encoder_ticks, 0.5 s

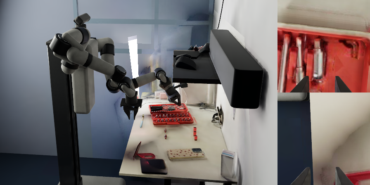R joints -66 92 -81 -125 7 18 -55, 302 -285 154, 0 16 -99, 100 -1 0, 22. L joints 5 -31 3 -110 -34 77 0, 544 162 57, 51 15 -85, 29 -96 0, 23. Camera 489 -1752 825, -10 93 -34, 99 10 0
1293,3091,1126,626,2130,2249,1424,22,2103,1691,2086,802,1667,2918,2046,23

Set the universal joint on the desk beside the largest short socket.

1293,3091,1126,626,2130,2249,1424,23,2104,1687,2098,815,1667,2906,2051,22
